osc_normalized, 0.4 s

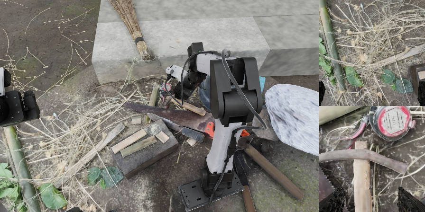R 385 -254 97, 29 20 -94, 62 -78 2, 55. L 267 254 356, 45 1 -90, 1 -100 0, 94. Camera -100 7 795, 53 -18 -83, -32 -95 0

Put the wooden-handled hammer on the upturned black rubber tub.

[0.004, 0.000, -0.002, -0.001, 0.007, 0.001, -0.15, 0.000, 0.000, 0.000, 0.000, 0.000, 0.000, -1.00]
